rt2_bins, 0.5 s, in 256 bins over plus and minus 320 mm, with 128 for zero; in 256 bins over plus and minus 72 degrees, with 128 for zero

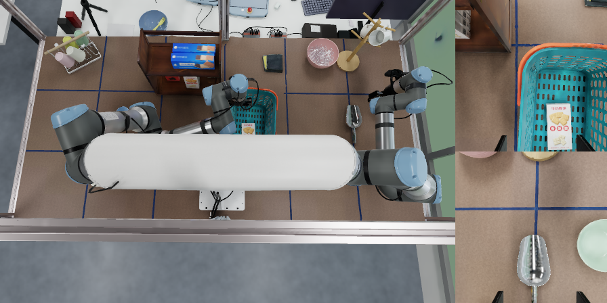R 445 -833 237, 2 13 -99, 0 -99 -13, 87. L 390 -73 278, 6 -1 -100, -1 -100 0, 87. Camera -152 -17 1611, 22 -1 -98, 0 -100 1

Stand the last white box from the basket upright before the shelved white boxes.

0 128 128 128 128 128 128 1 112 113 80 128 151 129 0
